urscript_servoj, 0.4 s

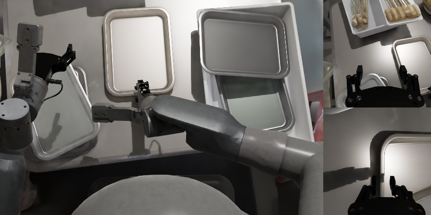R joints 38 16 -82 -88 -12 55 25, 395 51 37, 44 25 -86, 88 4 46, 26. L joints 8 22 2 -125 -30 61 11, 460 238 225, 79 -10 -60, -14 -99 -2, 69. Camera 118 -2 1200, 20 0 -98, -2 -100 0
servoj([0.6648, 0.2834, -1.4393, -1.5280, -0.2142, 0.9665, 0.4384]) # right
rq_move(160) # right
servoj([0.1368, 0.3909, 0.0378, -2.1784, -0.5175, 1.0707, 0.1928]) # left
rq_move(0) # left

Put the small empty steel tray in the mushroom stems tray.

servoj([0.6790, 0.3034, -1.4443, -1.5907, -0.2143, 1.0085, 0.4555]) # right
rq_move(157) # right
